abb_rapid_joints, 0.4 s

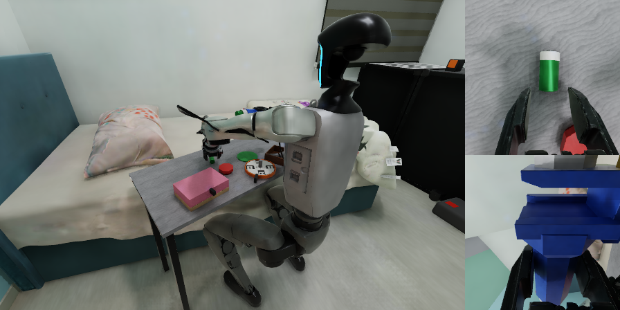R joints -36 -22 52 -33 78 -65 -60, 333 -53 299, 100 7 -3, -5 22 -97, 40. L joints -70 42 -71 32 -89 42 2, 389 126 120, 44 -21 -87, -42 -91 1, 42. Camera -272 501 563, 70 -51 -49, -59 -81 0
T_ROB_R: MoveAbsJ [-35.7,-22.1,52.2,-33.1,77.9,-65.0,-60.3], vmax, fine, tool0;
T_ROB_R: g_MoveTo 40.0;
T_ROB_L: MoveAbsJ [-69.8,41.9,-71.3,32.4,-88.6,41.6,1.9], vmax, fine, tool0;
T_ROB_L: g_MoveTo 42.2;

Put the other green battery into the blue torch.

T_ROB_R: g_MoveTo 0.0;
T_ROB_L: MoveAbsJ [-70.2,39.8,-71.6,36.5,-87.5,40.4,0.0], vmax, fine, tool0;
T_ROB_L: g_MoveTo 42.4;
